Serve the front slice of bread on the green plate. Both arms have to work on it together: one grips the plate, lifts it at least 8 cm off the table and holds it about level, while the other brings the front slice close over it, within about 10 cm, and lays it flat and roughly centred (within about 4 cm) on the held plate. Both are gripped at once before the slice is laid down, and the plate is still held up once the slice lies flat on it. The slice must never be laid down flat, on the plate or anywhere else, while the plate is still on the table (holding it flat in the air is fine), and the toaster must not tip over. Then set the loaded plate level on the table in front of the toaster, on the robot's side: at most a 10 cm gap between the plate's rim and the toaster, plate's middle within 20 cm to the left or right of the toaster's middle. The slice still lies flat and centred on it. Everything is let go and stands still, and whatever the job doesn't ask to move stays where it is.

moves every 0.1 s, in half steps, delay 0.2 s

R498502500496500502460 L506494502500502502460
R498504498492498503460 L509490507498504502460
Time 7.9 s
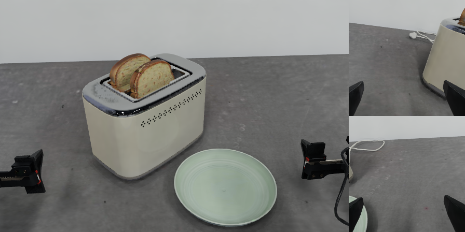C534 R568596372481524595598506518088 L434595359517518597598483486088

R494506496483498507460 L519476514498508504468
R489508493477496510463 L526456520501512508487
R485512489471494516476 L536432529505516510500
R483516489466492517491 L541426536505518510500
R483516487462492519500 L545430538503520510500
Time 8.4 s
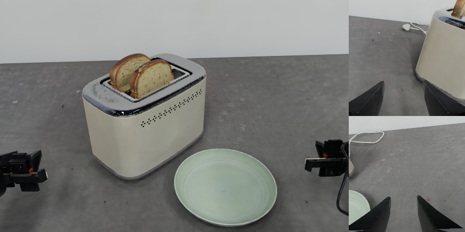C534 R567598371479537591598514517020 L439594362525525593596484478043

R483516487462492519500 L547432538501520510500
R481516486462492517500 L549436538501520510500
R481516484462492517500 L549438538501520510500
R481514484462492519500 L549444538501520512500
R481514484462492519500 L551444538501520512500
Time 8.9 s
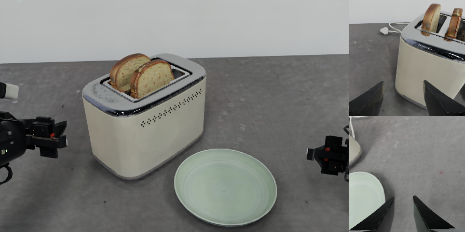C534 R564602368469559574594532514019 L451583370539531587592490463043

R481514484464492519500 L553450538499520510500
R481514484464492517500 L553452538497520510500
R481514486464492517500 L557456539497522510500
R483512487462492519500 L557458539497522510500
R483512487464492519500 L557462541497522510500
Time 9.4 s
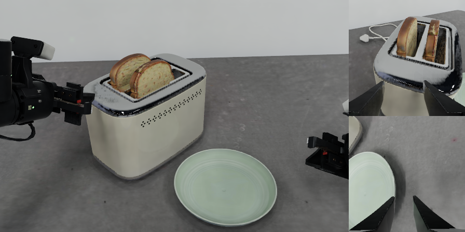C534 R561606365457573552588548505019 L463575379549538578586495449043

R481512484464492517500 L559464541497522510500
R485506489477494512500 L538472525500516506500
R487504491481494510500 L534478521500514506500
R487506493479494512500 L538478527500514506500
R489508493477494512500 L540478529500514506500
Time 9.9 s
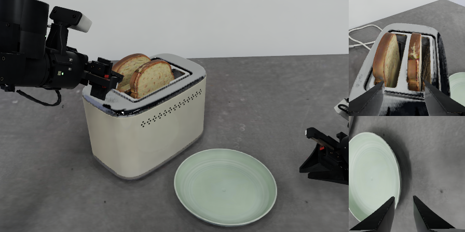C534 R558609363447579532582557495019 L473571386556545569578497438043

R491502493487496509500 L525482518502510502500
R491500493489496507500 L521484514502508502500
R490500495489496507500 L523482516502508502500
R492502495489496507500 L523482518502508502500
R492502495489496507500 L521484516502508502500
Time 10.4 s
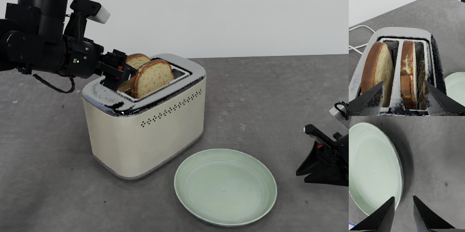C534 R557611362442579521579561488019 L479570390560549564574498432043

R492500495491496507500 L519484514502508502500
R492498495494496505500 L515484509502506502500
R492498495494498505500 L513484511502506500500
R492500497494498505500 L517484513502506500500
R492500495494498505500 L517486513502506500500
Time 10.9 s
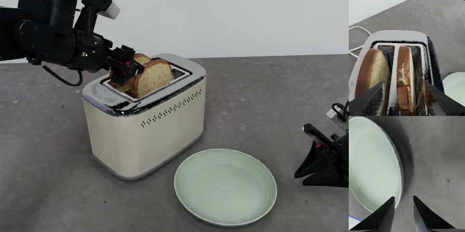C534 R556612361440578515577562485019 L482570392561550561571499430043

R494498498496498506500 L511486509
R494498498496498504500 L508486505
R494496498 L506484504
R496498498 L506484504
R496498498 L506484504
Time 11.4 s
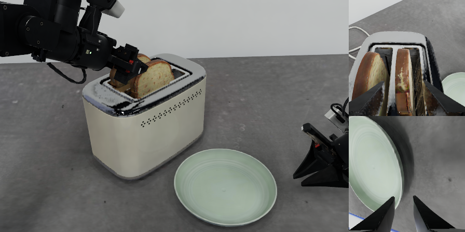C534 R556612361439578513576563484019 L483570393562551560570499429043

L506490504
L504494502
hold
hold
hold
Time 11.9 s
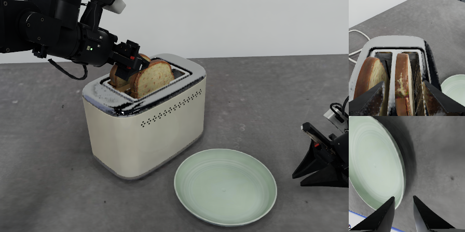C534 R555612361438577512576563484019 L484568394563550560569499428043

hold
R494510503 L504508504
R486518505502500502500 L507516509
R477530508 L513526515504500498500
R473534512504502502500 L514532519
R475530514 L512528519
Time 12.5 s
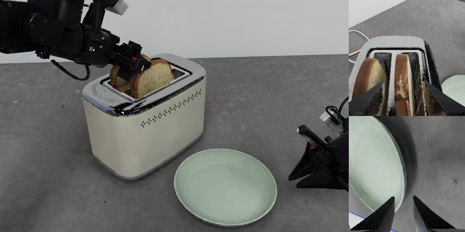C534 R553615361437577511575564485019 L485570395563549560569500427043

R481524512 L511520517
R485522509 L511518515
R489520507 L509518513
R491516507 L505516510
R494516505 L503514510
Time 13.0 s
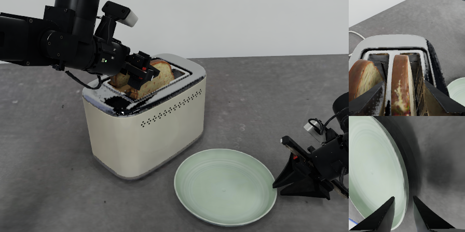C534 R547621363436576512574565486019 L489576399564549560568500427043

R498512504 L501510506
R498512504 L503512506
R498514504 L505512508
R498514504 L503514508
R500510504 L500508506
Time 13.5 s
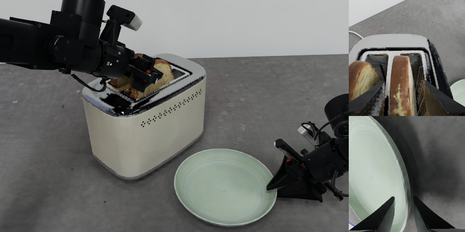C534 R545623363436576513574565486019 L490578400564549560568500427043

R502506502 L498506504
R504506500 L496504504
R504506500 L496504504
R506506500 L496504504
R506504500 L496504504
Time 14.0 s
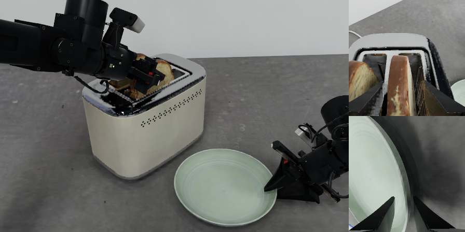C534 R545624364436576513574565486019 L491578400564548560568500427042

R504504500 L496504502
L496504502
L498504502
L498504502
hold
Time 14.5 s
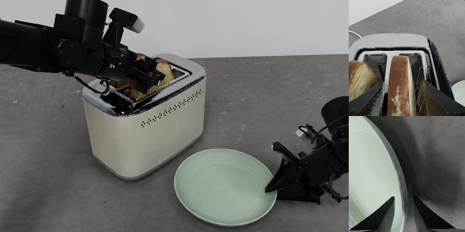C534 R545624364437576513575565485019 L491578400564548560568500427042

hold
R500500500500500500480 L500502498500498502467
R500500500500500500480 L502502496500498500467
R500500500500500500493 L509500493500502500481
R496496500500498502495 L505498492500500500492
R496496500500498502495 L507498491500500500494
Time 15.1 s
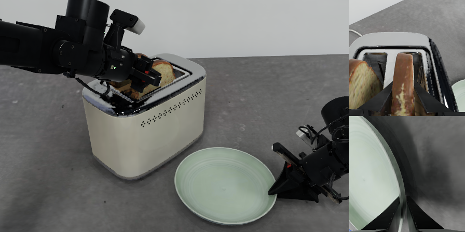C534 R546625364438577514576564485005 L491579400563548560569500428016

R496496500500498502495 L509498491500500500495
R496488500 L509488491
R496480500 L509476491
R498462500 L507452491500504500505
R498448500 L506430495
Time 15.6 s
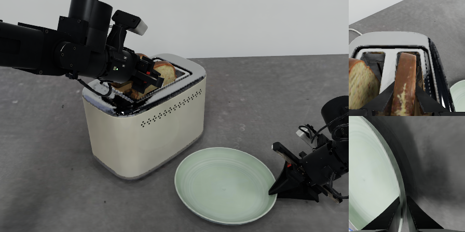C534 R546623364438577513576564485005 L491579399562550561570500429014

R496438498 L506412495
R497438494 L505408492
R499440494 L505404492
R499442494 L503402492
R499456494 L505426490
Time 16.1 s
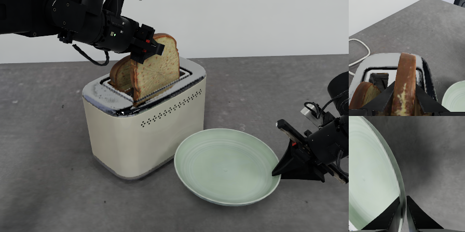C534 R546610364438577514576564486005 L492560400562549561570501429014

R499470494 L505454490
R498484496 L505480492
R498492500 L504488494
R498494500 L504492496
R498496502 L504490496
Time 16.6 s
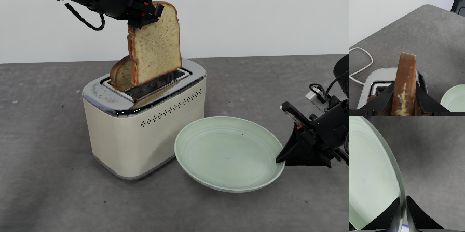C534 R546604363438577513576564485005 L492550399562550561570501428014

R498496502 L504488496
R498496502 L504488496
R498496502 L504492496
L504494496
L502496496
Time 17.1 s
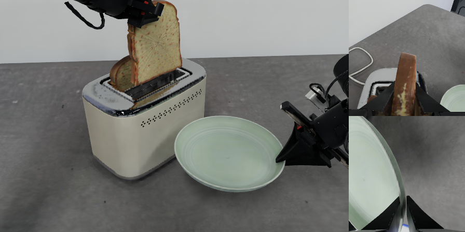C534 R546603364437577513575564485005 L492549399562549561570501428014

hold
hold
hold
hold
hold
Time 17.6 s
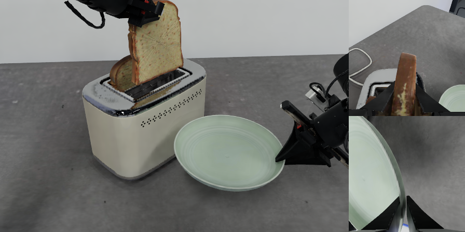C534 R546603364437577513575564485005 L492548399563549560569500428014

R498498498 L502498494498498496500
R496498496 L503498488495496494500
R493498493 L504500476489490485500
R491498489 L503504468486486479500
R489498487 L503506458482480472500
R487500485 L504506454481478468500
R487500485 L506514452479476466500
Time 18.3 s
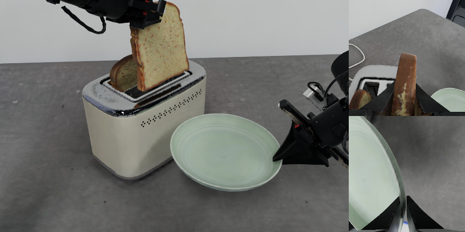C534 R543601362436576513575565486005 L494548391565546561573486433014

R489502487498504496495 L506520454479476466500
R491502489499504494495 L504526456479474464500
R491502489499504494495 L503526460479474464500
R491500489498504496495 L503528462479474464500
R491500489 L503530464479476464500
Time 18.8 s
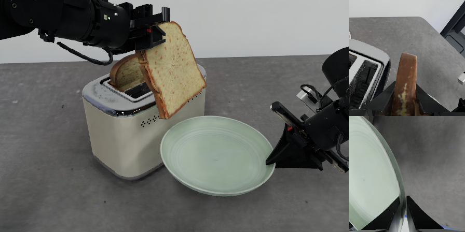C534 R539600358437576512575564486005 L495554378566540564575457450014

R489500489 L501532464479476464500
R489502489500504494495 L501532466479474464500
R491500489500504494495 L501534466479474464500
R491500491500504496495 L499536468479474464500
R491500491 L498536470479474464500
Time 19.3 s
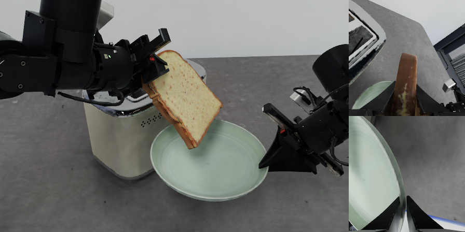C534 R535598354437577512576564486005 L497563368564534569567431472014

R491500491500504496495 L498538470479474464500
R491500491500504494495 L498538470479474464500
R489500491500504494495 L498540472479474466500
R492500495500504496495 L498540478481476468500
R494500500502506496495 L495536484484478473500
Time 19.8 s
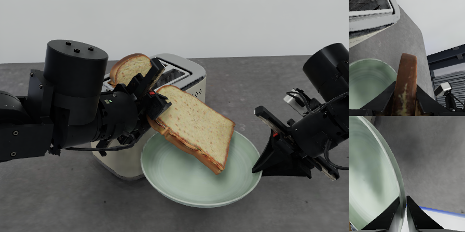C534 R532598350438578510576563486005 L498573358561530574549413495014

R498500504502504496495 L495526490490482479500
R500500506502504496495 L495522494493486485500
R501500506502504496495 L494522498495490492500
R501500506504504498495 L494522500497492494500
R503502506504504498495 L496518500496492496500
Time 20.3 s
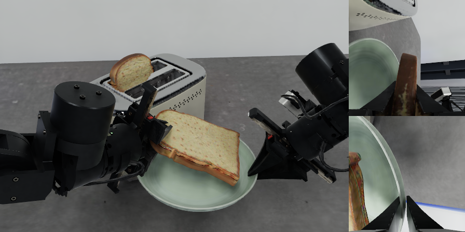C534 R530597349438578510577562485005 L498580355557528577536407508014

R503502508 L496514500498494496500
R503504506 L494516501
R503504506 L494518501
R503504506 L494518503
R502502504 L494512503
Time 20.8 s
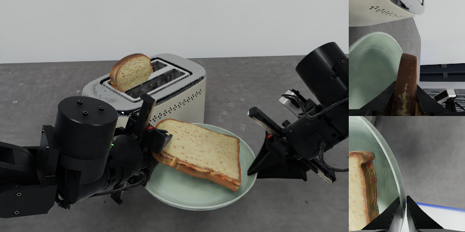C534 R530597349439578512577562485005 L498583354557528577533406510014

L494506503
L494504503
L494506503
L494504503
L494506503
